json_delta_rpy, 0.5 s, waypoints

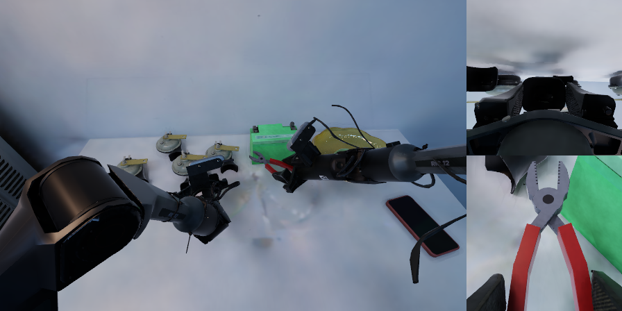R 405 -102 84, 55 52 -65, 77 -62 15, 47. L 410 135 44, 85 25 -47, -28 96 0, 53. Camera 12 24 548, 70 1 -72, -2 -100 -4

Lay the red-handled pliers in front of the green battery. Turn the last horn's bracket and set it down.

{"right": {"position": {"x": -0.2, "y": -25.5, "z": -41.3}, "rotation": {"roll": 3.0, "pitch": 7.5, "yaw": -1.0}, "grip": 0.44}, "left": {"position": {"x": 15.8, "y": -7.2, "z": -0.4}, "rotation": {"roll": 0.6, "pitch": -1.5, "yaw": 9.0}, "grip": 0.12}}
